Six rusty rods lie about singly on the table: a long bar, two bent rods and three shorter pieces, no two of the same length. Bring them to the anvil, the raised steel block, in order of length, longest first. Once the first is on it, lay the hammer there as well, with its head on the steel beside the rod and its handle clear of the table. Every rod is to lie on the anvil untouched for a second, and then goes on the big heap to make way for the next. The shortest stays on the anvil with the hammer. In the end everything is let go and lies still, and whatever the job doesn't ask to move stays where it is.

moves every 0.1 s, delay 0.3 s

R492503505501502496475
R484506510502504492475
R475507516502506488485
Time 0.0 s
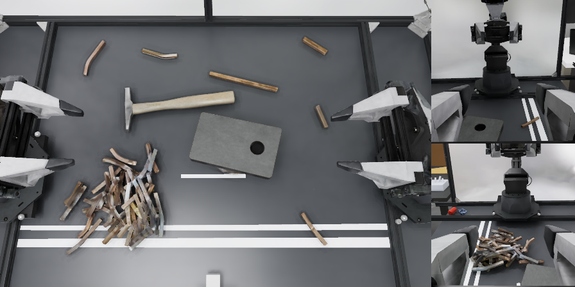C573 R540600276400497499499500600058 L459593276600493496496500400058

R470506519502506487500
R469508522501506486500
R469509524501506486500
R471510525501506486500 L506507505501498505490
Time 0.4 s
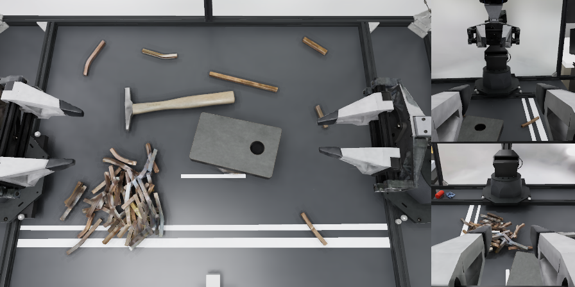C573 R534605280401511505504497600033 L459593276600493496496500400058

R471511525501506486500 L513513510502496509490
R473512526500505486500 L520520517504494515494
R475512525500505487500 L523521521505493517500
R477512525500505488500 L523524525505492518500
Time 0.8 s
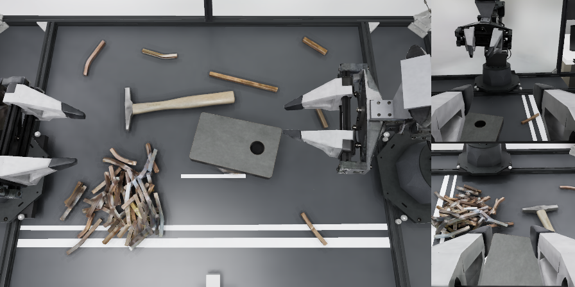C573 R524612289405530513511493599033 L460597277600499497497501400049

R478512525499504489500 L521525525504493518500
R480512526499504489500 L519524525503493517500
R481513526498504490500 L517524525503494517500
R483515526498504490500 L515524526503494518500
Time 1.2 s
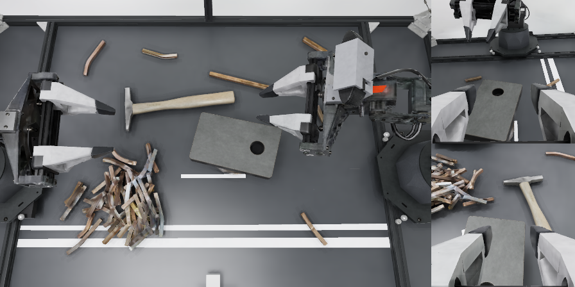C573 R516620298414547518515490598033 L468607284598521506505506400048

R483515526498504490500 L513525527503494518500
R485516527497504489500 L511526526502495518500
R486515528498504490500 L509526527501495518500
R488517528497503490500 L506526526500495517500
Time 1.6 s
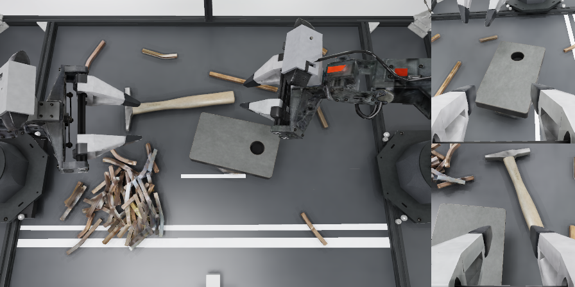C573 R511630308424561521519490598033 L473618292589544513509511401048

R488518528497503490500 L505526526499496517500
R489517527497503491500 L503527526498496517500
R491517526497503491500 L502527526497496517500
R492517524497503491500 L500525526497496517500
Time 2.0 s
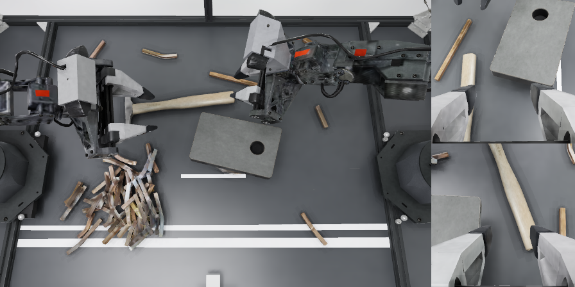C573 R508640317436574521521491597033 L475630300575563518511515402048

R493517525497502491500 L498526525497497517500
R495517525496502492500 L495526524496497517500
R496517525496502492500 L494527524495497517500
R497518525496503493500 L492526523494497516500
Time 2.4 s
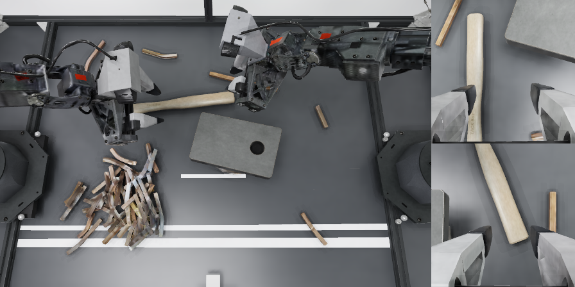C573 R507651326448583519523493597033 L475643308557580517511513402048

R497516522496502493500 L492524521494498515500
R497507515498501496500 L494514516496498510500
R497502513498501498500 L495509513496499508500
R496500511499501499500 L495508512496499507500
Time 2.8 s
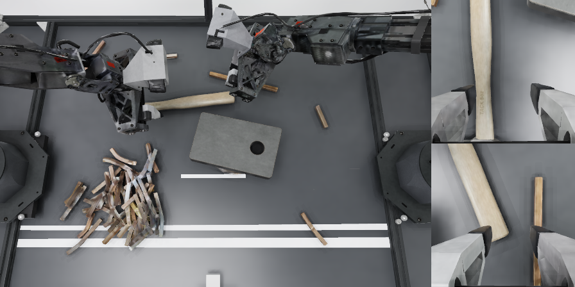C573 R508663334460591514525496597033 L472655315537592513511509401048

R496499511499501499500 L496508511497499506500
R497496510499501500500 L496506511497498505500
R496493508500500500500 L498503509498499504500
R495491506 L498501508498499503500
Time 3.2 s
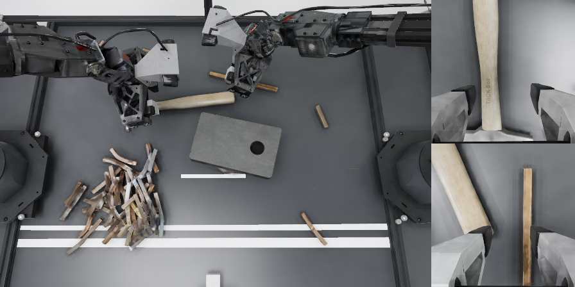C573 R509669338466593511526498596033 L469661318526596508511505401048

R494490504 L499498507
R495490505501500502500 L499498506499500501500
R495491506500500501500 L500498506499500501500
R495491506 L500497506
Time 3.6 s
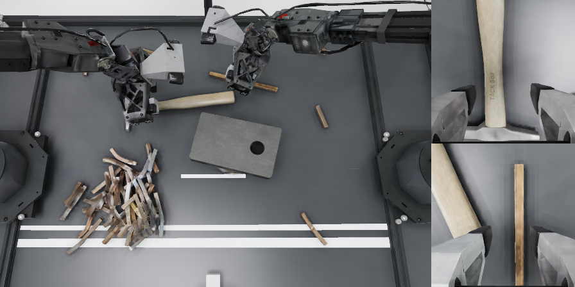C573 R510671339469594510527499596033 L467665320520598505512503401048

R495490506 L500496506499499500500
R494488504 L501496506
R493487503 L502494506
R493486503 L502493505
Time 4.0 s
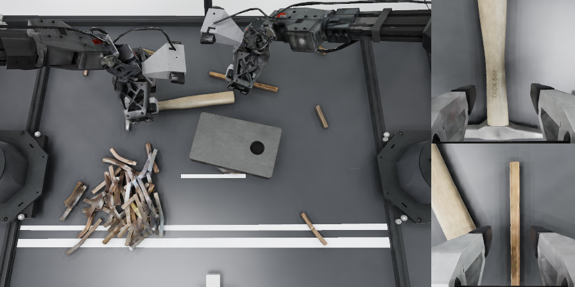C573 R510673340470595508527500596033 L467666321517599503511501401048

R493484503502500503500 L502492504
R493485502501500503500 L502492504
R493485502501500503500 L503491504
R494487502 L503492504
R496488501 L502493503
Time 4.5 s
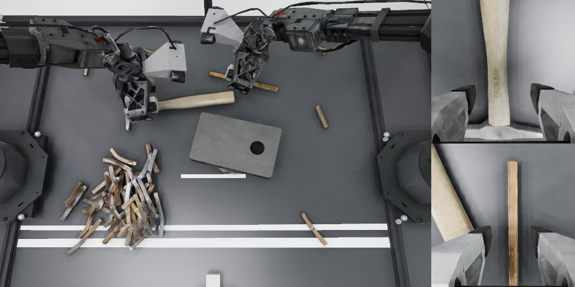C573 R510673341470595508527500596033 L466667321516599502512500401048

R497490501 L502494502
R499494501 L502495501
R499497500 L502496501
L501498500
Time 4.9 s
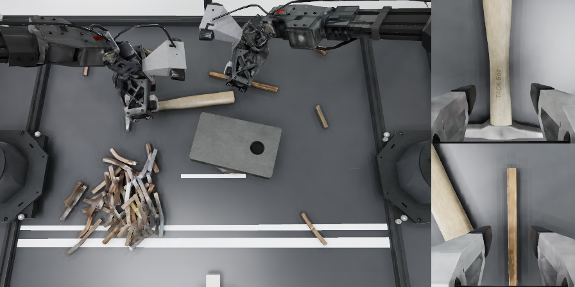C573 R509671341469595509527500596033 L467666322517599503512501401048

hold
hold
hold
hold
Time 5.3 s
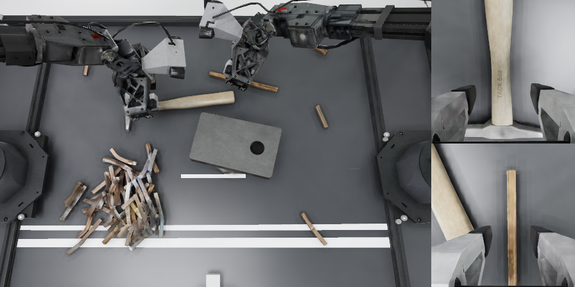C573 R509670341468594509527500596033 L467665322518598503512501401048

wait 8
R502502500
R505504499
R505504498
R508506496 L501503500
R510509496 L502506502
R510509497 L503506501
R510509497 L502509502499499501500
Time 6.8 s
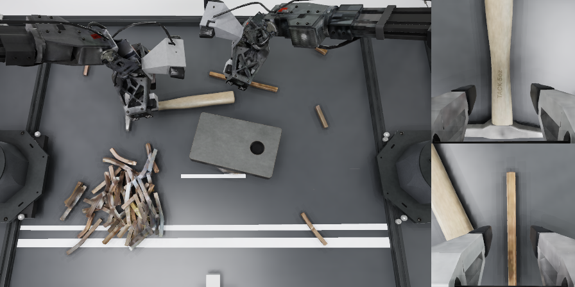C573 R509670341467594510527499596033 L467665322518598503512501401048

R510509496 L502511501
R510508496 L502511501
R511509496 L502511501
R511509497 L502512502
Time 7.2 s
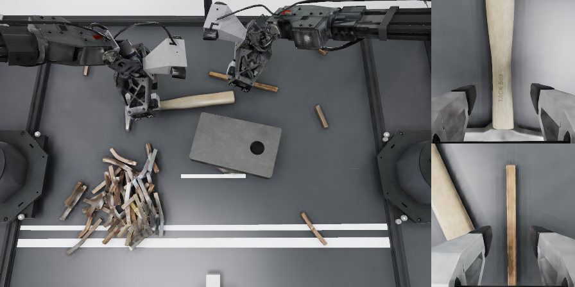C573 R511671341467594510527499596033 L468666322518598503513501401048

R510510497 L502511502
R510510496 L500511501
R510509496 L499511500
R510509496 L499511500
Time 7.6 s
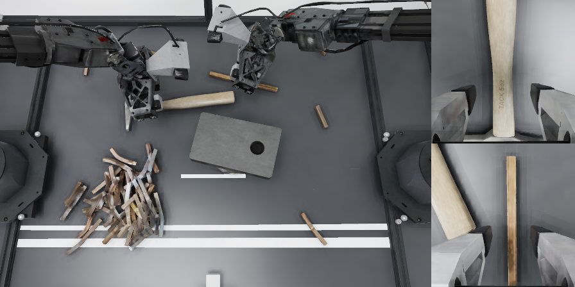C573 R512672340467594510527499596033 L469669323518598503513501401048

R510510496 L497512499
R510512496 L495514498
R509511496 L495513498
R508512495 L494514497
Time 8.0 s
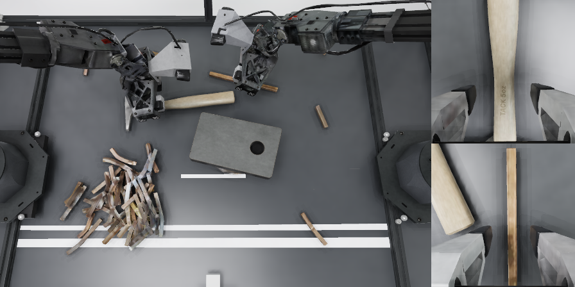C573 R514673340467594510527499596033 L470670323519598504513501401048

R508513496 L493515497
R508513496 L493515497
R508514496 L494514497
R508516495 L493514497
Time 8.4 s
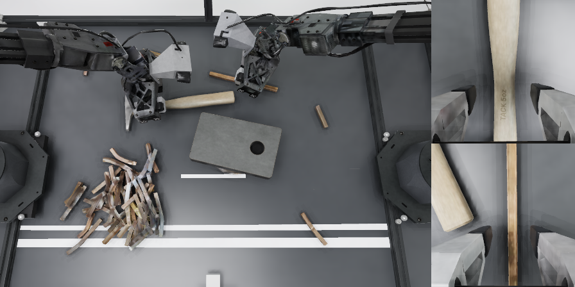C573 R515675339466594510527499596033 L470672323520598504513501401048

R508518495499500497500 L493515496
R508518495499500497500 L493515497499499503500
R508520495498500497500 L494514497
R508522495498500497500 L495514497
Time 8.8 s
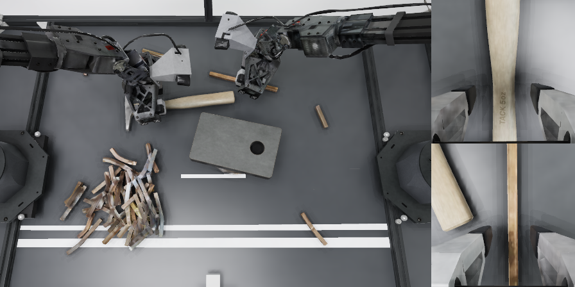C573 R515675339466593511527498596033 L469675323520598504513501401048

R508523495498500496500 L494515497
R508521495498500496500 L495515497
R508521495498500497500 L493516497
R508521495498500497500 L494515497
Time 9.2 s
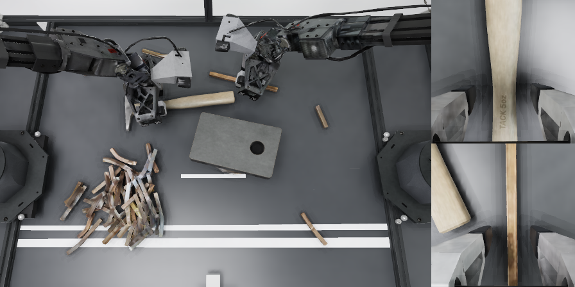C573 R515678340465593511527498596033 L469677323519598504514501401048

R500500500500500500500 L500500500500500500500
R500500500 L500500500
R501502499
hold
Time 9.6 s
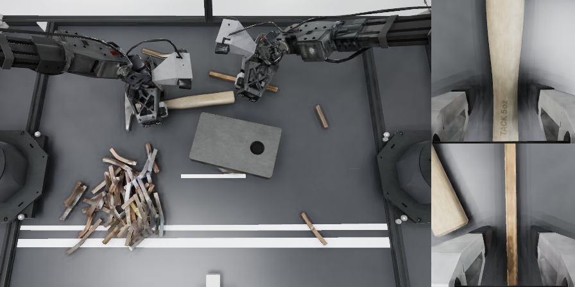C573 R515679340465593512527498596033 L470678324520598504514502401048

R501502500
R501502500
R500505500
R501508500
R501509500
R501512499
R502515498
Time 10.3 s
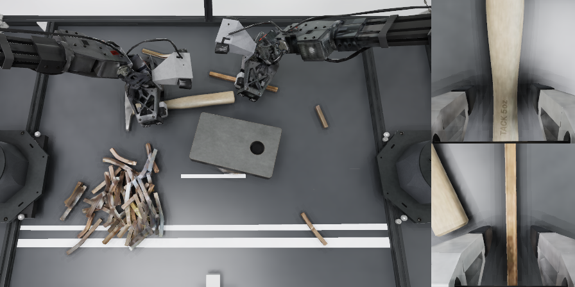C573 R515679340465593512527498596033 L470678324519598504514502401048

R502516498
R500500500500500500500
R500500500
hold
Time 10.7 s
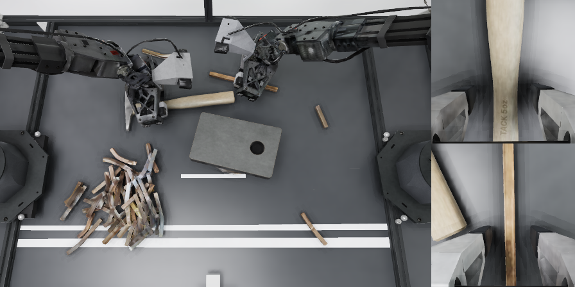C573 R514679341464592513528498596033 L469678324519598504514502401048

hold
hold
R500502498500500500493
R500501497500500500493
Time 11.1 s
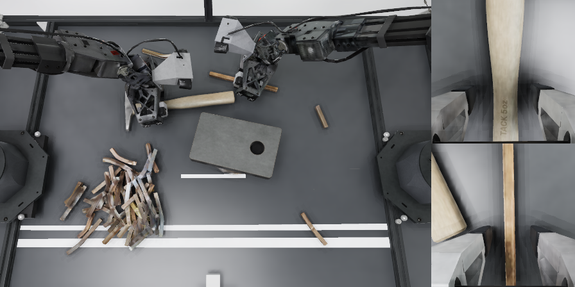C573 R514679340464592513528498596033 L469678324519598504514502401048

R500501497500500500470
R501501497500500500473
R500501497500500500487
R501502497500500500492
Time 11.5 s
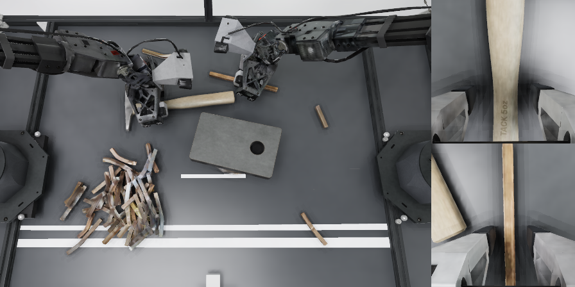C573 R514679341464592513528497596014 L470678324519598504514502401048

R501502497500500500492
R501501497500500500492
R502494497
R502487497
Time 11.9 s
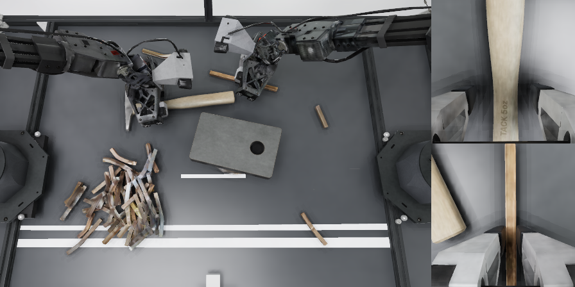C573 R513679341463592513528497596009 L470678324519598504514502401048

R500475497
R499468497
R497459495499500500492
R495451494
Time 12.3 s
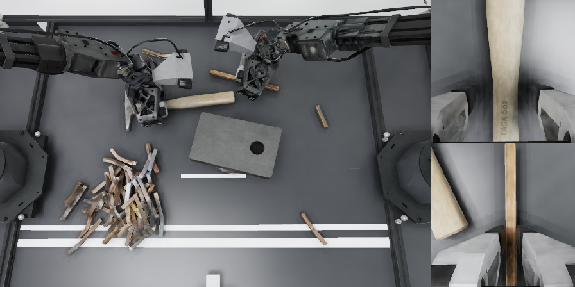C573 R514677340464592513528497596009 L470678324519598504514502401048

R495446490
R495444488
R495449488500499502492
R494454490
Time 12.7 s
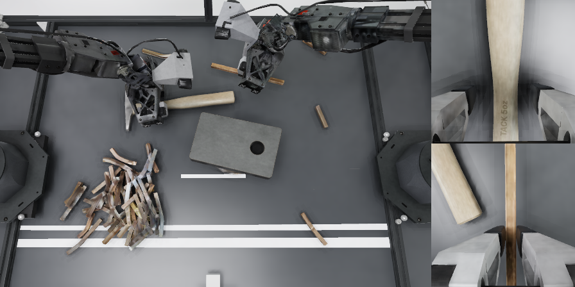C573 R515662338465593512529499596009 L470678324519598504514502401048

R495470496
R496484499
R496494501
R496494501
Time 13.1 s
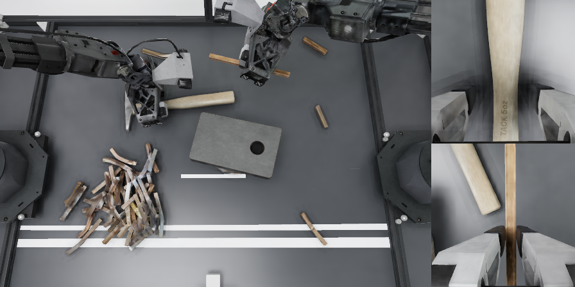C573 R514647334464593511528499596009 L470678324519598504514502401048

R496495502
R496495502
R496496501
R498498500
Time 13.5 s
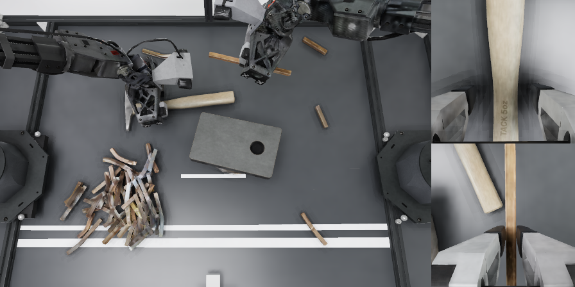C573 R514647334464593511528499596009 L470678324519598504514502401048

hold
hold
hold
L500500501500500499460
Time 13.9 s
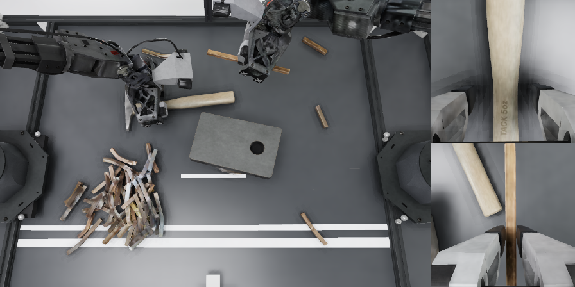C573 R513646334464592512528499596009 L470678324519598504514502401048

L500500500500500500460
L499500500500500500465
L498500500500500500477
L498501500500500500477
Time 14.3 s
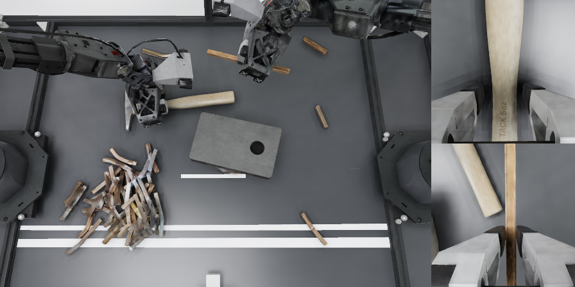C573 R513646334464592512528499596009 L470678324520598504514501401023

L499500501500500500477
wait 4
R500501491500499500492 L498491500
R499501481500497500492 L498482500
R498502469500495500492 L496469502
R500504461500493499492 L497457505
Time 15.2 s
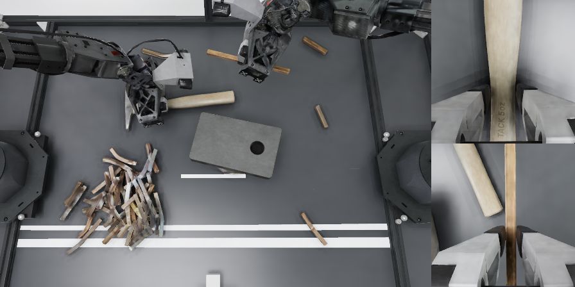C573 R513645334463592512528499596009 L470678324520598504514501401023

R501504461500493499492 L493451511502499497490
R501504466500494499492 L487452516502499496490
R502504472500495499492 L484457518501499497490
R503506474500496498492 L482459518501499497490
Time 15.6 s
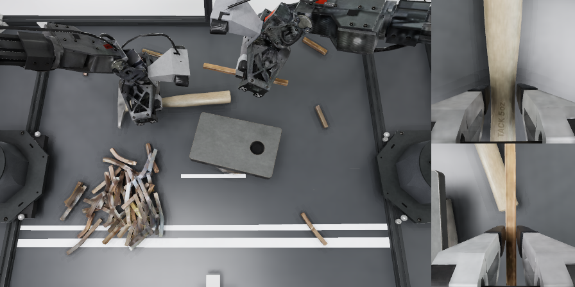C573 R511644322462592509521499598009 L467669323517599503512501401023

R503506473500496498492 L480460517501498497490
R503506472500496499492 L481460517501499497490
R502506468500494499492 L480459517501499497490
R502506465500494499492 L480458517501499497490
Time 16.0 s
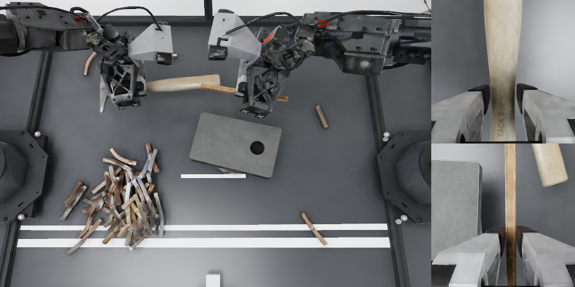C573 R511644314461592507517499599009 L460659327517599503513501401023

R503506474500495498492 L487469513501499497490
R503506472500495498492 L495481508501499497490
R503507469500495498492 L501489504501500497490
R503509462500494498492 L503490504502500497490
